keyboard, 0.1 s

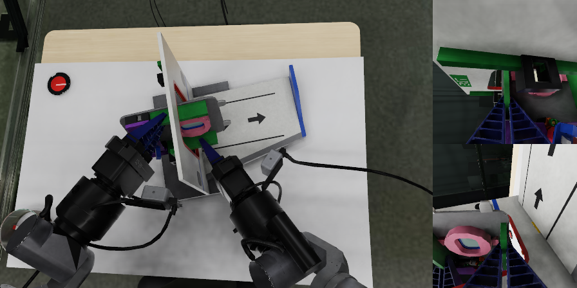R -125 755 168, -50 23 83, 3 97 -25, 8. L -179 647 188, 59 18 78, 4 97 -25, 8. Camera 856, -13 97 21, 99 13 0

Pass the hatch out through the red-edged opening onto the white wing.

R> d1 f1 x8 L> z15
